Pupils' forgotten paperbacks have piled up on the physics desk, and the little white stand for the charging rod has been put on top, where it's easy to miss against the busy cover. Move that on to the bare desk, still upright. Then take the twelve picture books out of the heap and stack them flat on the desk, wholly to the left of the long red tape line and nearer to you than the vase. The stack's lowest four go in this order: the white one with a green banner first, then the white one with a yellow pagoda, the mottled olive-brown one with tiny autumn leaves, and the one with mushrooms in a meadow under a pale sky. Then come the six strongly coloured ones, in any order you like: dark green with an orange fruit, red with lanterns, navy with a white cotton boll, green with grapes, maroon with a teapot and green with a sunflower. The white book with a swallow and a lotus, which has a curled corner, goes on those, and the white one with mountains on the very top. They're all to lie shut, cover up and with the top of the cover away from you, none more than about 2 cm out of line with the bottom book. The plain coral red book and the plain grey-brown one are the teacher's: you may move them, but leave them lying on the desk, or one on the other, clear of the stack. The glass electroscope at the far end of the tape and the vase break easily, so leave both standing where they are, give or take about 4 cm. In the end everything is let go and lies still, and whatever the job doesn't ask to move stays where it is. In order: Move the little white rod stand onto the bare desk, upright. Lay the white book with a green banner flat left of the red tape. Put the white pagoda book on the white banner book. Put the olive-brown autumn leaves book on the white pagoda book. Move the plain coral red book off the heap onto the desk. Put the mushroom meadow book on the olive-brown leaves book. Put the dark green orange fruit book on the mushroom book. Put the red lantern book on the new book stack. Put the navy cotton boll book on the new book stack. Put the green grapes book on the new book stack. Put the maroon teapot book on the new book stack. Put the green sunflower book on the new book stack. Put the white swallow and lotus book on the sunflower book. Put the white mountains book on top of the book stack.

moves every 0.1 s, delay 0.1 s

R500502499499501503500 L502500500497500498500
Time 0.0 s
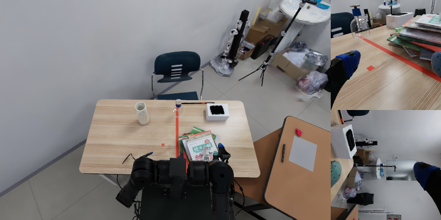C557 R567737340499505600504400505094e551710242 L483775339568491573574507433094e448734274

R500505498497503506500 L503499501494499496500
R499510497494506512500 L506498501488498494494
R499513495492508516500e507490496 L509499500484498491494
R498514494492509517495e512488496 L510498499483497490492
R496515494491508517495 L509498499482497491495
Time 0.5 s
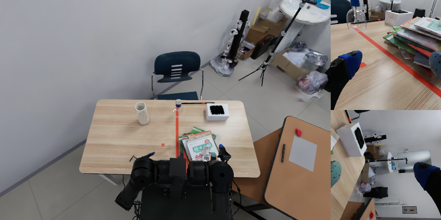C557 R567741338507513599525404511093e551708241 L486775340565499576575485436087e448732270

R497514495491508518495 L510497499482497490494
R498514495492508517500 L510497499482497489500
R498514494492509517500e510494499 L511497499482497489493
R498515494492509518500e515494499 L511497499482497490495e493491495
R495514494492507517500 L511497499482497490493e490491498
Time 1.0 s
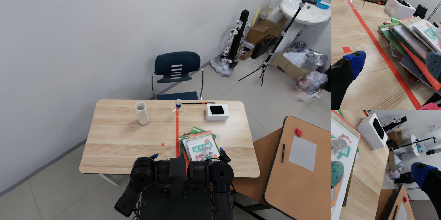C557 R566748336515529594555418516089e553705241 L490775340560514578574453451078e449729265

R496514494491508517500 L512498497482499490495
R497514494491508517495 L511497499483498490493
R497514494492509517495e511499501 L511497499483498490495
R497514494492509518495e514500502 L511497499482498490493
R495514495492507518500 L511497499482498490495e494497501
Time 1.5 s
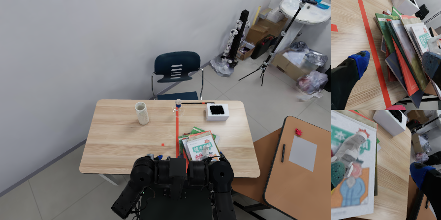C557 R565755333518546587580442515084e555705241 L496775340561529574566429474067e447726263

R496514495492507517500 L511496500483498490493e494498503
R497513496492508517500 L512496499483499490500
R498512496492508516500e507504503 L512495500484499489494
R498512496493509516500e509505503 L512495501484499489500
R497512496493508516494 L511496501483498490493
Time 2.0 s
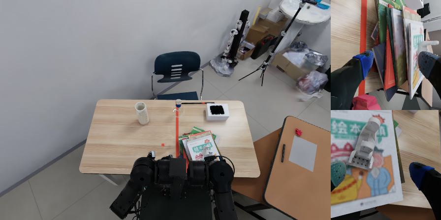C557 R563762330513561578594468509083e557706241 L500776338563541566554416500059e446726263

R497513497492508517494 L512494503484498490495
R498513496492507516495 L510494503488498491495e514507496
R498512497493507516500 L508494504491498493500e519508494
R499509497495506512500 L503496505496497496500
R500507498496504508500 L502496503
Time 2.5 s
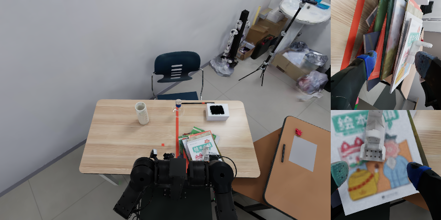C557 R561768329503572569600499497076e558709242 L505775338567548557543413523051e450728263

R500505498497502504500e507501502 L500498501
R500502500e507500501 Le510502496
Le510502496
L501499502
hold
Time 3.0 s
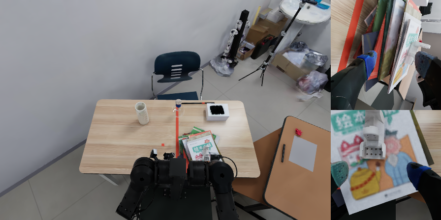C557 R561769328502574567600502495076e560710243 L505774338567548557542413524051e452728262

hold
hold
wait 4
R499504502
R499507505
R498512510499501500500
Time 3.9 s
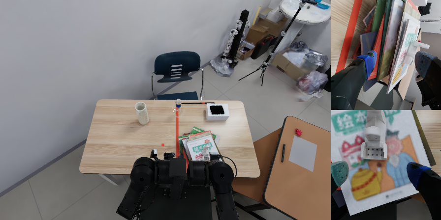C557 R560771329501574567600503495076e560713244 L506774338567547557542412523051e453728261

R497516515498502500500
R496517517498502500500
R497518517498503500500
R498514513499502500495
R498510510499502500495e505512511
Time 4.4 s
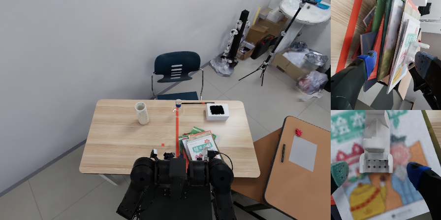C557 R559778337502576565600504492074e560722250 L506774338567547557542412523051e453728261

R499506504499501499482e505505506
R499502501500500499484
R501501499500500500491
hold
hold
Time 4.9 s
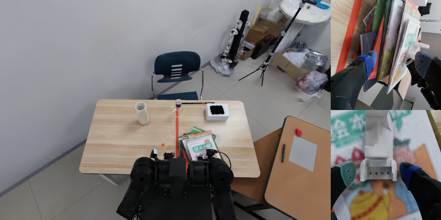C557 R558780338503577564600503491057e560724252 L506774338567547557542412523051e453728261

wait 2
R501500500500500499482
R501500500500500499482
R500500500500500500489
R500500500500500500495
R500500500500500500495
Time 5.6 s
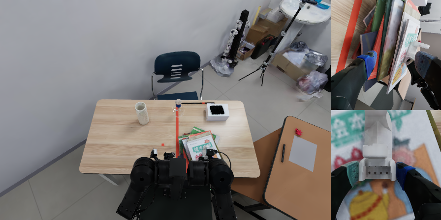C557 R559780338503577564600503491044e561724252 L506774338567547557542412523051e453728261

R500500500500500500495
R500500500500500500483
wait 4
R501497499
R502493499
R506486502
